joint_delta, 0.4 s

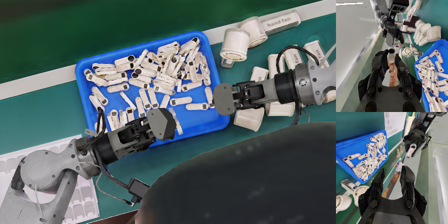R joints 3 -15 -29 -119 -129 7 -28, 305 -98 222, 11 89 -43, -4 44 90, 44. L joints 86 -55 -61 -106 144 4 52, 287 10 241, 11 -99 6, -14 -7 -99, 15. Camera 183 42 1022, 16 -4 -99, -26 -96 0

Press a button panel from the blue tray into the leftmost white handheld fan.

R548528507447504280531501 L551526464451391366441485
